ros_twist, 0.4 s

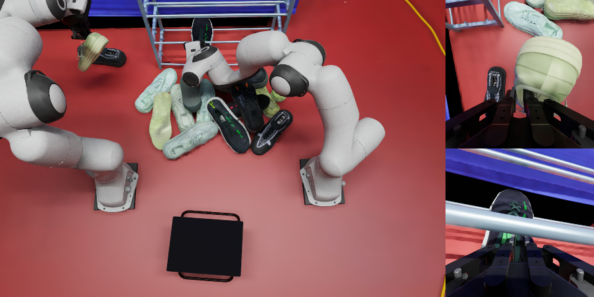R 602 60 114, 86 -13 -49, -1 -97 24, 11. L 488 498 331, 4 -12 -99, -99 10 -5, 10. Camera -317 1 1293, 32 -1 -95, -3 -100 1

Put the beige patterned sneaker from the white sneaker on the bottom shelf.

right_twist: {linear: {x: 0.006, y: 0.001, z: -0.010}, angular: {x: 0.00, y: 0.01, z: 0.00}}
right_gripper: {position: 0.025}
left_twist: {linear: {x: 0.000, y: 0.000, z: 0.000}, angular: {x: 0.00, y: 0.00, z: 0.00}}
left_gripper: {position: 0.000}
